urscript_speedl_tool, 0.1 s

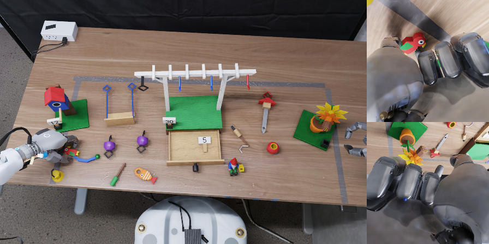R 468 852 349, -51 85 15, -35 -4 -94, 21, tips -45 -151 233, -41 -177 233, -20 -146 137, 1 -146 132, 19 -154 122. L -413 1118 415, 19 98 -4, 20 0 98, 38, tips -37 146 234, -35 192 235, -8 146 136, 12 148 131, 31 153 121. Camera 1133, 0 90 43, 100 0 0

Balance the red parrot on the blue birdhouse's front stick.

speedl(in_tool([0.000, 0.000, 0.000, 0.00, 0.00, 0.00]), a=5) # right
rq_move(196) # right
set_thumb([0.000, 0.000, 0.000]) # right
set_index([0.000, 0.000, 0.000]) # right
set_middle([0.000, 0.000, 0.000]) # right
set_ring([0.000, 0.000, 0.000]) # right
set_little([0.000, 0.000, 0.000]) # right
speedl(in_tool([0.004, -0.002, 0.023, 0.00, 0.00, 0.00]), a=5) # left
rq_move(148) # left
set_thumb([0.000, 0.000, 0.000]) # left
set_index([0.000, 0.000, 0.000]) # left
set_middle([0.000, 0.000, 0.000]) # left
set_ring([0.000, 0.000, 0.000]) # left
set_little([0.000, 0.000, 0.000]) # left
